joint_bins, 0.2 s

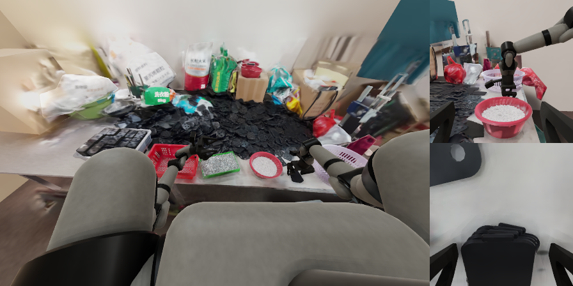R joints -20 35 -11 -62 5 68 -35, 449 -438 12, -2 0 -100, 5 -100 0, 81. L joints 0 19 -7 -79 35 -18 -93, 490 58 219, -1 -96 28, -100 1 -1, 78. Torso joints 678. Base. Camera 64 58 677, 70 0 -72, 0 -100 0

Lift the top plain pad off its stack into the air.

130 130 128 123 130 129 129 231 128 128 128 128 128 128 128 219 128 128 128 128
